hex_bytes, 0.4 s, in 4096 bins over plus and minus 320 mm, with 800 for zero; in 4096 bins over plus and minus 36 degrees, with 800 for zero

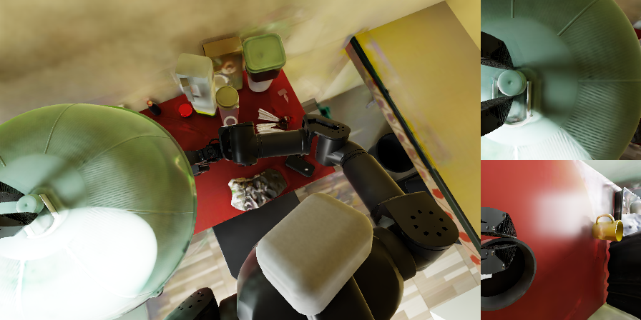R -259 876 116, -77 60 -23, -33 -7 94, 8. L -382 412 -4, 3 100 2, 66 0 -75, 37. Camera 958, 0 98 19, 100 0 0

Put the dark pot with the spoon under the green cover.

7C67FA82D800800800FFF800800800800800800FFF
